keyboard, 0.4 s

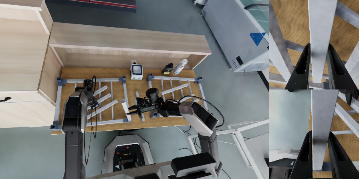R 92 723 193, -90 39 -20, -14 17 98, 20. L -120 864 276, 14 98 10, -60 1 80, 20. Camera 947, 16 89 42, 98 -18 0

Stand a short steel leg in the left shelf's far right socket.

R> d12 f2 s12 i4 j5 x20 L> a1 f1 w1 x20
